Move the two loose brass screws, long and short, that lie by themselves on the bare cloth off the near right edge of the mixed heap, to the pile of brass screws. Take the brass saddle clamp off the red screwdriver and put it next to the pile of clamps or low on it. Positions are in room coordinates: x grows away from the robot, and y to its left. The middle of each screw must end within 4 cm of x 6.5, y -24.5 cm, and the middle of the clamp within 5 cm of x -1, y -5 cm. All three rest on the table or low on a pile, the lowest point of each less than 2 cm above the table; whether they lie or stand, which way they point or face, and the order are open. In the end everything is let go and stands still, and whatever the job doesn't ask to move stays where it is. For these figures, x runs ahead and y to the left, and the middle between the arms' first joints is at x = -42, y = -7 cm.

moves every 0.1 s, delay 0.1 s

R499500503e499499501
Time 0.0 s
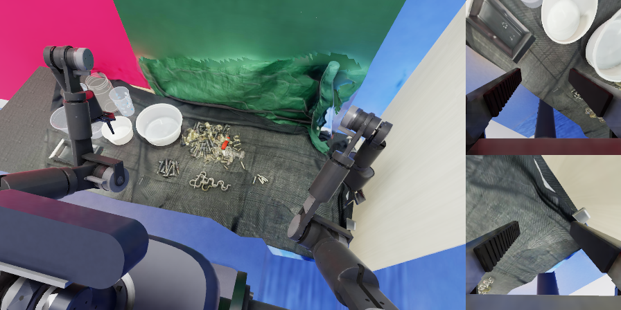C559 R588714336503600496548495412076e546683299 L380703389498600494588505548073e392679342

R497501509e498496504 L498501501
R493502518499501502500e496491508 L498501501
R488503527498500503500e495485513 L498501500
R484503536499500503500e493481516 L498501500
R478504541499500503500e491478517 L498501500
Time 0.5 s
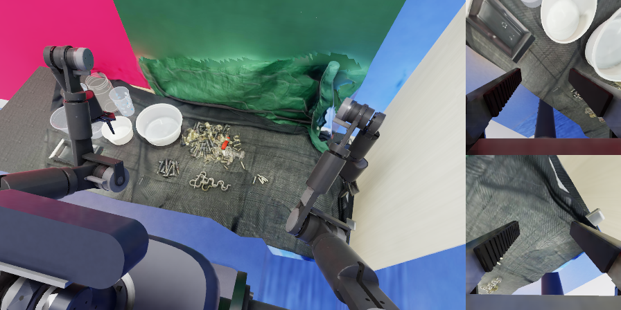C559 R584716347499600494547495412076e543677303 L380703389498600494588505548073e392679342

R471504543498499503500e489474518
R465504545497499503500e488471519
R460503543497499503500e488468519
R456502540498498503500e487468517
R455502535498498502500e487468515
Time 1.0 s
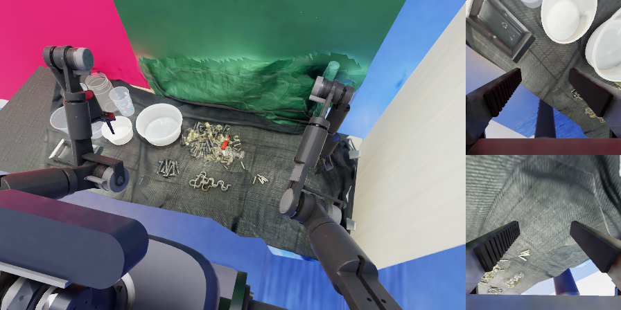C559 R567719368493599490547495412076e538665311 L380703389497600494588505548073e392679342

R453501530497499502500e487468514
R453500524497499501500e487469512
R457500518498498500500e488472509
R464500512498498500500e489477506
R469500508e492479505
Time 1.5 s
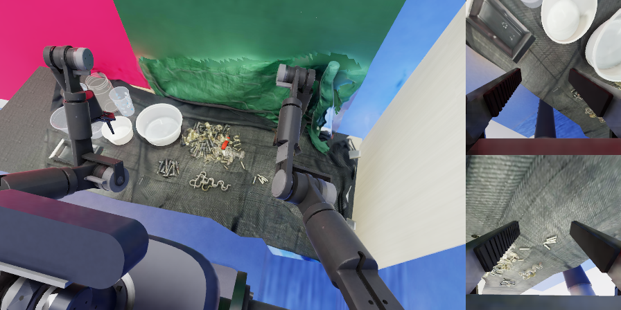C559 R543721382491599486549492413076e532650317 L380703389497600494588505548073e392679342

R478499504499499500500e494485504
R488499502e497490502
R497499501e500495502
hold
R502499500
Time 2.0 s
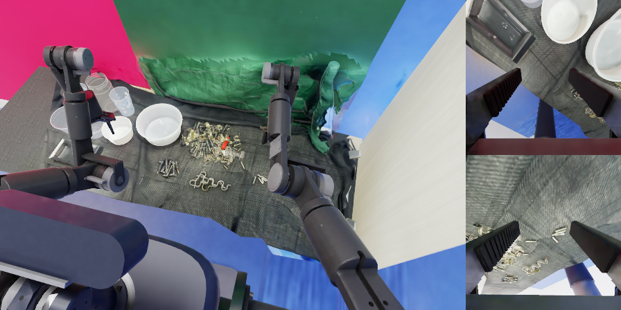C559 R535721383490598484551491414076e529644319 L380703389497600494588505548073e392679342

R502499500
R502500500
hold
R501500501500502499500e501496501
R501501506500504498500e502492503
R499503511501507498500e503486505
R500504517502510496500e502482505
R496505520503512496500e503477506
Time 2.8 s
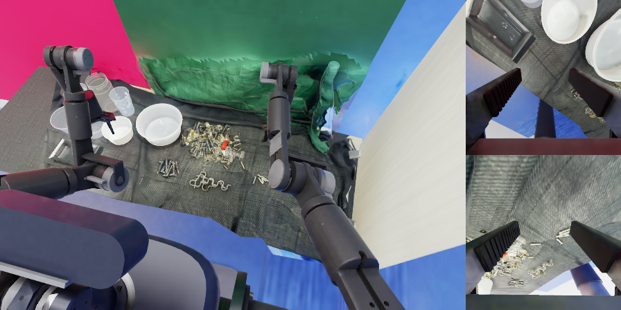C559 R534723387492599486543491410076e529641320 L380703389497600494588505548073e392679342

R493503522504514496500e502473506
R490504522505516497500e503470506
R486502521505515497500e503467506
R475502520506515499500e506461505
R476498518507515499500e506460504
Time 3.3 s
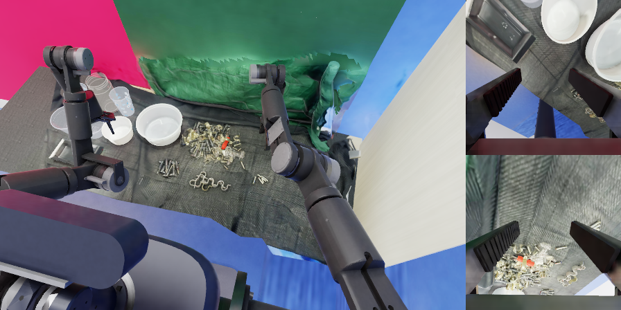C559 R525726399493600497512498401076e530625323 L380703389497600494588505548073e392679342

R481497517507514498500e506451504
R462490509507512503500e504456501
R457493506507512505500e501463498
R465490502506510503500e501467497
R461489499505509505500e501470497
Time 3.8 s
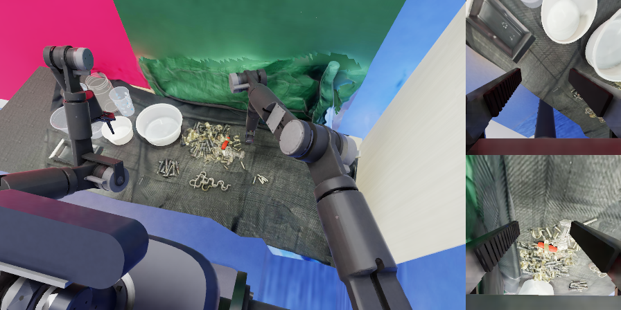C559 R513724405494599511488510401076e532608323 L380703389497600494588505548073e392679342

R464490496505507506500e500473496
R470491495504505505500e500477496
R479492495502504503500e500484497
R486494497501502503500e500490498
R494498498e500495499
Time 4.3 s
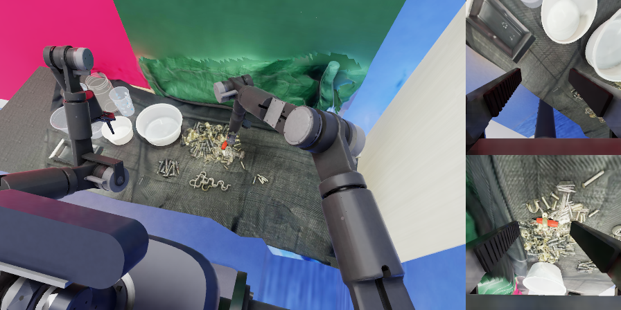C559 R497720403487598518475514404076e532598322 L380703389497600494588505548073e392679342

hold
hold
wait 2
R499505502501500500488
R497511503501500501488
R497513503501499502477
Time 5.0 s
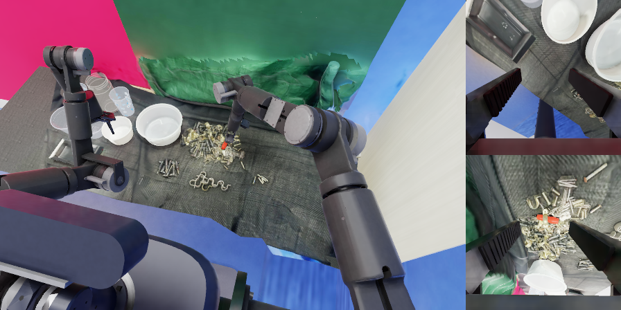C559 R496721404486597519475515404062e533598322 L380703389497600494588505548073e392679342

R497513502501499503487e513512505
R497514502501499503478e515513505
R495515501500500504487
R496517502500500503487
R496518503
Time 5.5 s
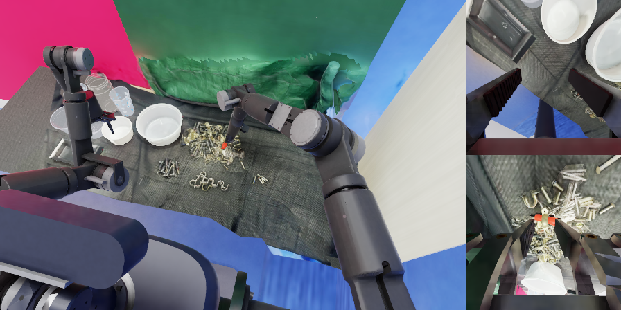C559 R494728406481596521476516404033e536604323 L380703389497600494588505548073e392679342

R497515502
R497511500
R497505500500500500469
R498502500500499500469e504504501
R499501500500499500481e505502501
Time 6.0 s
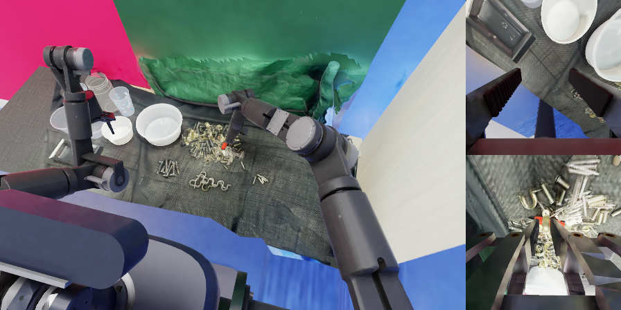C559 R494732407480596521476516404015e536609324 L380703389497600494588505548073e392679342

R499501498499500501489
R500500499500501501489
R499500500500500500489
hold
hold
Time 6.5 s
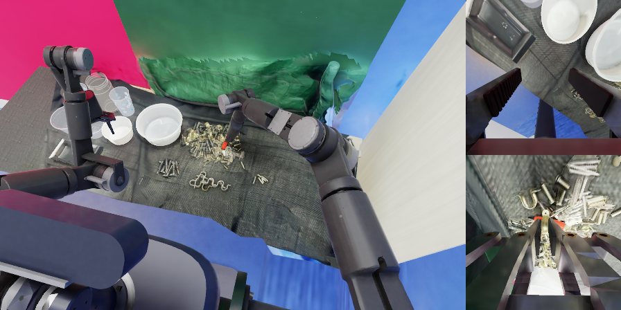C559 R494733407480596521476516404011e537609324 L380703389497600494588505548073e392679342

hold
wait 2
R502492498
R504485497
R503475487
R502468477499501500490
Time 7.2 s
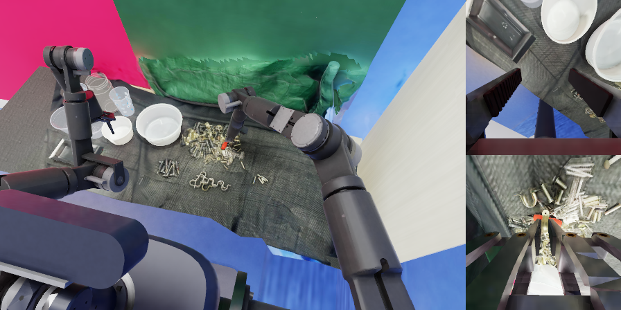C559 R493728403479596520476515404011e538603323 L380703389497600494588505548073e392679342

R497477465497500498490
R489491456497500498490
R485499449496499498490e496473491
R485500448496499498490e495477492
R482501448496499498490
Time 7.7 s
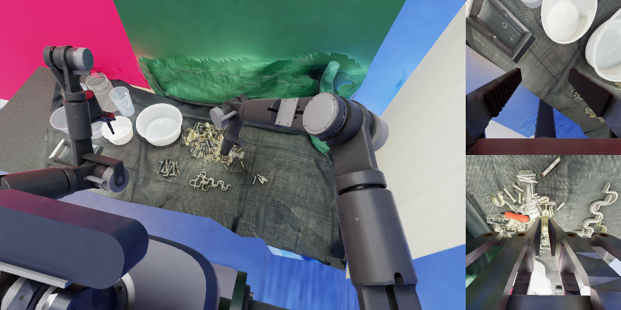C559 R489723383482597514475510404011e538587319 L380703389497600494588505548073e392679342

R483501449495499498490
R484502450495499498490
R484502450496499498490
R484508452497499498490
R485514455497499498490e484498495
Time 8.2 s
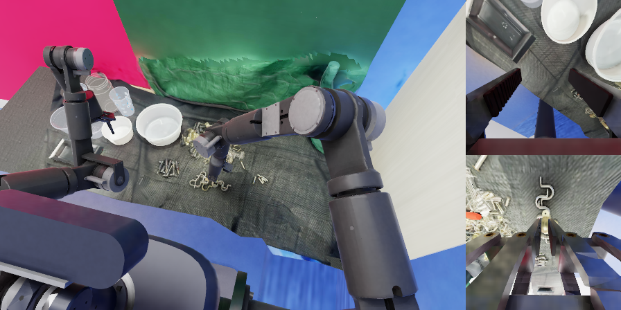C559 R479725356484599506475502403011e530579315 L380703389497600494588505548073e392679342

R492521471e494511503
R496525488
R499520495
R500513497
R500506499499500500515
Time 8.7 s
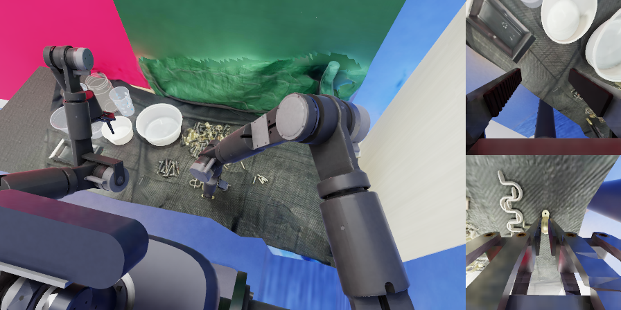C559 R476734345486599504476500403011e526582315 L380703389497600494588505548073e392679342

R500502499499500500515e504504503
R500500501500500500514
hold
hold
hold
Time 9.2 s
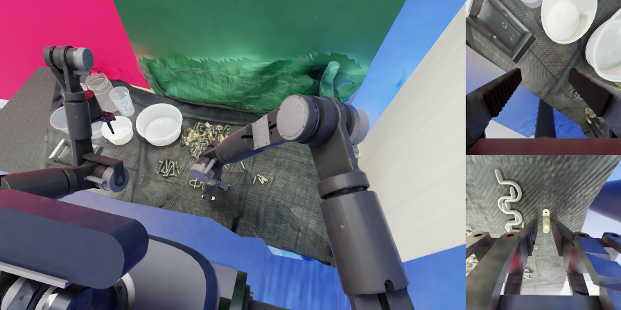C559 R476735345486599503477500403024e527583316 L380703389497600494588505548073e392679342

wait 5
R500490500
R501480500
R513475515499510499500
R525475527498520498500
R534486538498529497500e524502506
R539497543498534496500e522513510
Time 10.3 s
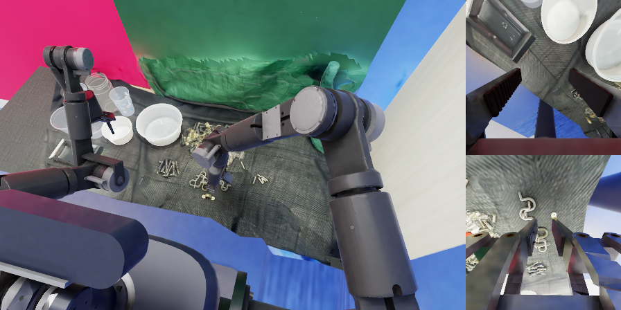C559 R484726352489599503457498410024e531580316 L380703389497600494588505548073e392679342

R541503542497535496500
R541503542496536496500
R539504541497531497500
R537506539498526497500
R524511525499516498500
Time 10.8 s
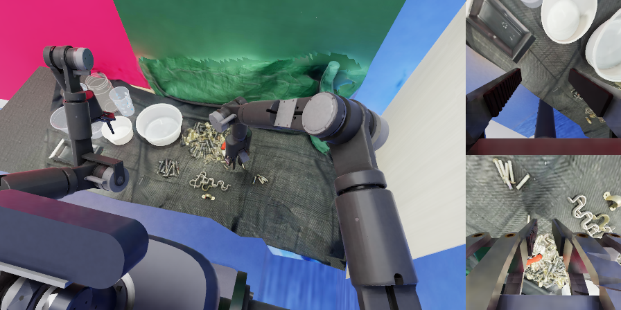C559 R504726374498600501412499452024e538588320 L380703389497600494588505548073e392679342

R511516513499508499500e509524508
R504511503499503500500e509515505
R499505500
hold
hold
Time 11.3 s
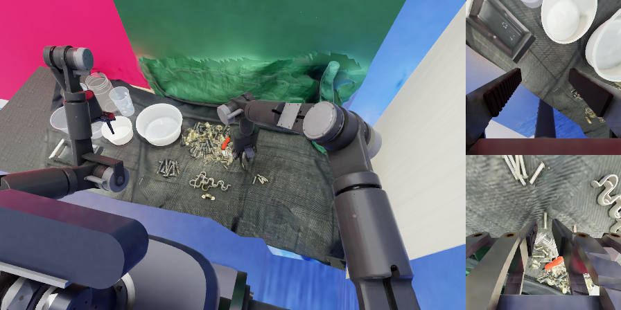C559 R510731379500600500407500463024e541597323 L380703389497600494588505548073e392679342

hold
R500508499
R499516500
R499518499
R499517499
R500512498
R500508499e507510503
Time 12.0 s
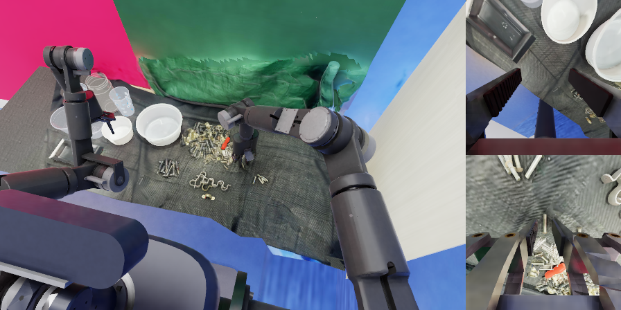C559 R509737379499600500407499463024e541601324 L380703389497600494588505548073e392679342

R500504500500500500475e508507502
R498503498499500501475
R500501499500500500486
R500500500500500500493
R500500500500500500493
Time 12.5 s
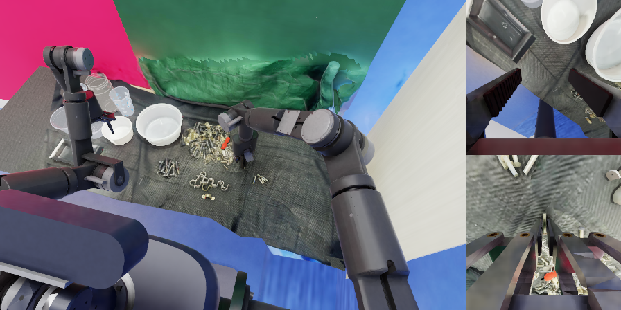C559 R509739379499600500407499462007e542603324 L380703389497600494588505548073e392679342

R500500500500500500493
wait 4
R500492500
R500485500
R507478490500500498493
R514475479500500496493
R523482467499500493493
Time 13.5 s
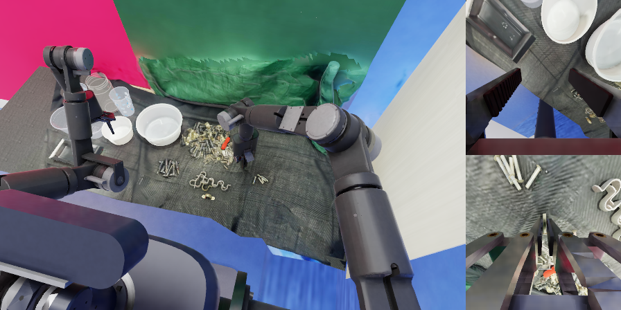C559 R511732374502600499407501463007e543596323 L380703389497600494588505548073e392679342

R528492460498500492493e507472492
R528502460498499492493e506481494
R525509463499499493493
R515514477499499495493
R507517491
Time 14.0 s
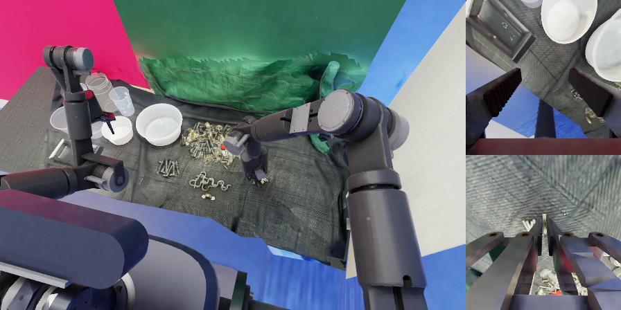C559 R523733356513599497408511463007e544586320 L380703389497600494588505548073e392679342

R501515498e506514505
R501510498e510512505
R499505498500500501514
R500502499500501500507
R500500500500501500506
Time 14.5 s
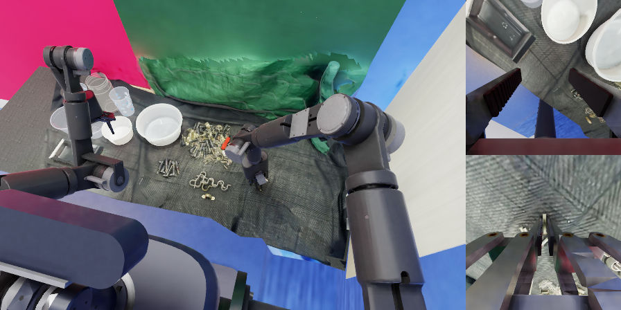C559 R524738355515599497408512462014e545590321 L380703389497600494588505548073e392679342

hold
hold
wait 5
R500492500
R500484500
R491476507500498501500
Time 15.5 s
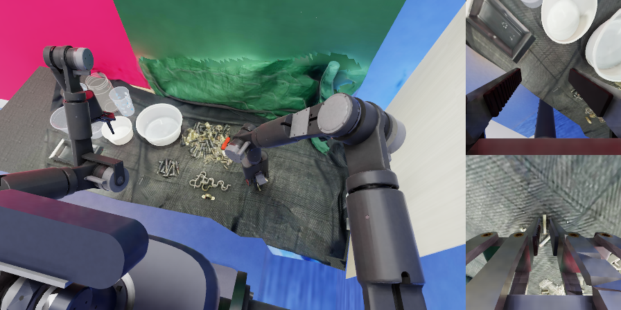C559 R524736355514599496408512463014e546589321 L380703389497600494588505548073e392679342

R483471513500496502500
R469481521501494505500e506503502
R460492527502492507500e503516506
R457499526501492507505
R457500526501492507505
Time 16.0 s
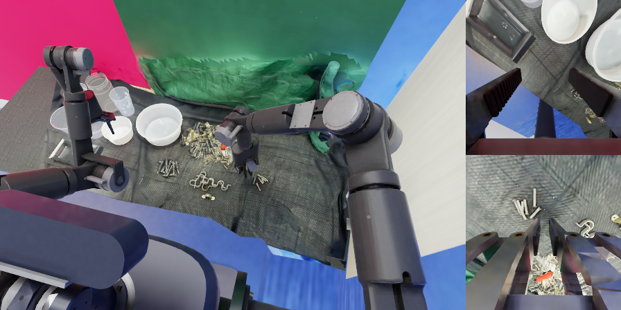C559 R511727364508600499412506453015e547589321 L380703389497600494588505548073e392679342

R458503523500493506505
R462505522500495505500
R474510513500497503500
R486514504e498522504
R495509500e504514503
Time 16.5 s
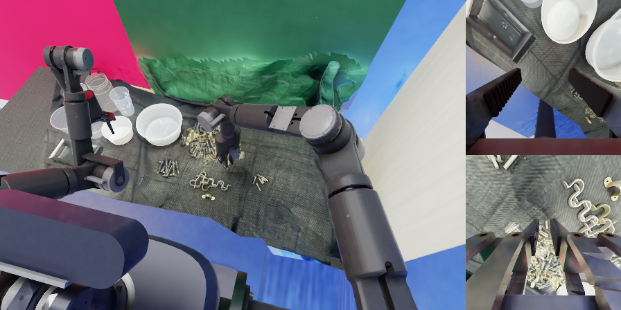C559 R494729375500600501417501444018e540600324 L380703389497600494588505548073e392679342

R496504498
hold
hold
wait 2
R501508499500495501500
R502517499500491501500
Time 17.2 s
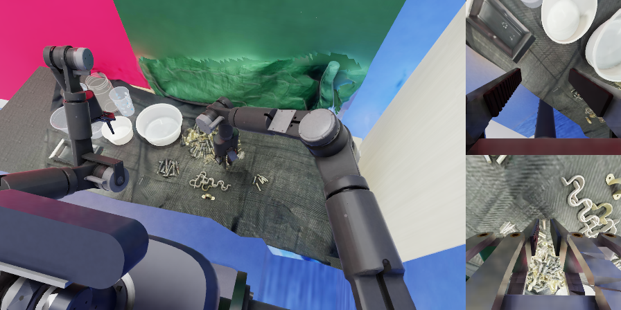C559 R493731376499600500419500441018e541605324 L380703389497600494588505548073e392679342

R503519499500494500500
R501517498
R501512499
R501509500e506513502
R500504500500499500481e506510501
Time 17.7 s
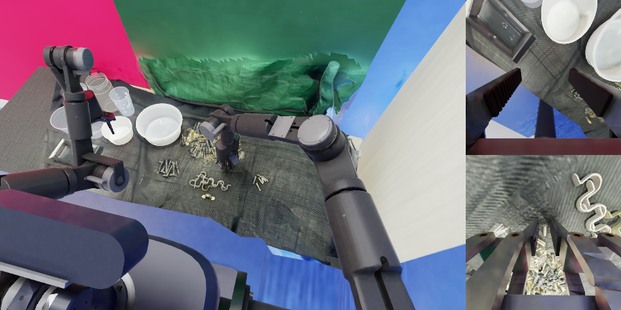C559 R494738375499600500422500437018e542609325 L380703389497600494588505548073e392679342

R498502498499500501481
R500500499500500500491
R500500500500500500491
R499500500500500500491
hold
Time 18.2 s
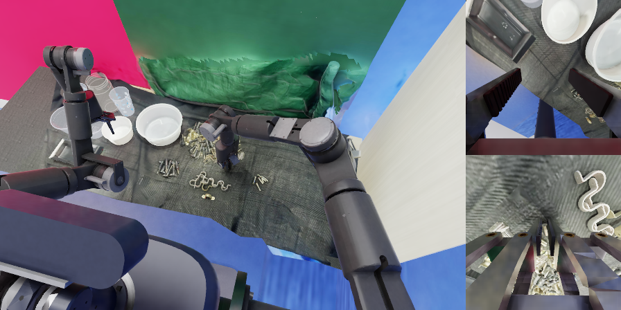C559 R494739375499600500423500437009e543611325 L380703389497600494588505548073e392679342

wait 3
R501492500
R501483499
R515477493499500498491
R529476486499500496491
R543484481499500493491
R551493477499500490491
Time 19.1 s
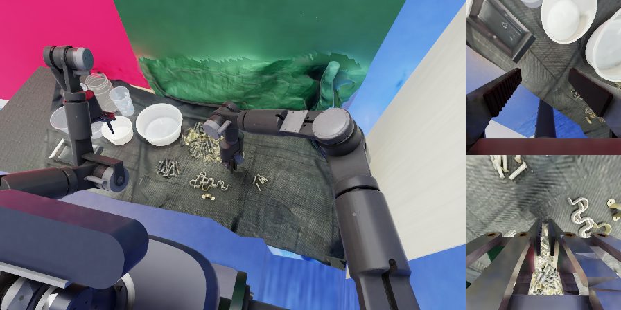C559 R501731370503600498423501437009e548603325 L380703389497600494588505548073e392679342

R552497475498500490491
R553497475498500490491e520487496
R551501476498500491491e520491497
R546506476498500492491
R531513485499500494491
